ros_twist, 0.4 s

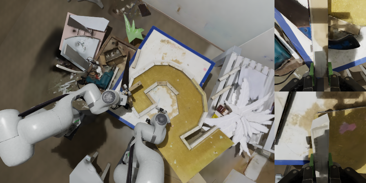R 305 -282 145, -19 -8 -98, 14 -99 6, 26. L 331 58 204, 2 1 -100, -42 -91 -2, 27. Camera 377 -93 1359, 7 4 -100, 53 -85 0

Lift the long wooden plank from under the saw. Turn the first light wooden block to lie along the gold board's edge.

right_twist: {linear: {x: -0.003, y: -0.001, z: -0.043}, angular: {x: 0.00, y: -0.02, z: -0.38}}
right_gripper: {position: 0.000}
left_twist: {linear: {x: 0.033, y: -0.004, z: 0.000}, angular: {x: 0.01, y: 0.00, z: -0.62}}
left_gripper: {position: 0.000}
